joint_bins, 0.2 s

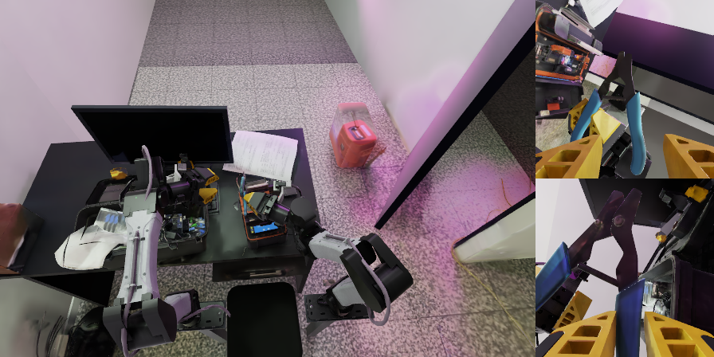R joints 31 79 24 56 -27 82, 286 33 212, 52 85 2, 13 -6 -99, 16. L joints 6 69 70 -51 55 -59, 293 127 294, 46 -76 -45, 43 -25 87, 38. Camera -151 -8 973, 56 -2 -83, -6 -100 -1

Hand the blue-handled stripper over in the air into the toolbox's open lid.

128 127 128 127 129 126 0 123 116 110 159 132 88 97
